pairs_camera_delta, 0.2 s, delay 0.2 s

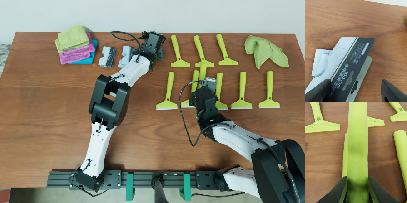R 215 -52 762, 15 -58 80, 98 16 -6, 23. L 0 -249 863, 7 -40 91, 99 -7 -11, 52. Camera 794, 1 -34 -94

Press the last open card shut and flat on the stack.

R: grip=-23 | L: position x=+4 y=+23 z=+29 rotation rx=-3.5 ry=-0.3 rz=+0.9 grip=-1
